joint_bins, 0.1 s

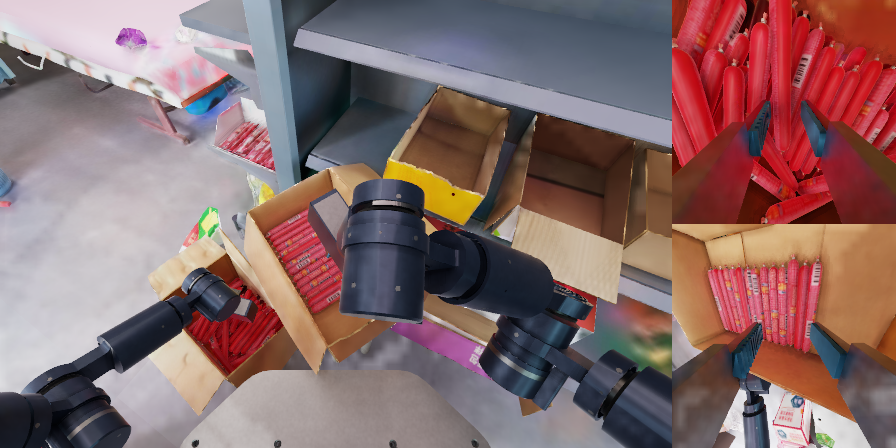R joints 152 -119 26 82 33 -114 -40, 436 -6 564, 32 14 -94, -76 -55 -34, 46. L joints -104 -98 125 -50 2 59 -22, 505 290 143, 13 -1 -99, -25 -97 -2, 29. Torso joints 170. Base. Camera 154 -1 1063, 60 0 -80, 0 -100 0

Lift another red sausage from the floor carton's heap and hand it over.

128 128 128 128 128 128 128 126 127 128 128 130 128 126 128 77 128 128 128 128
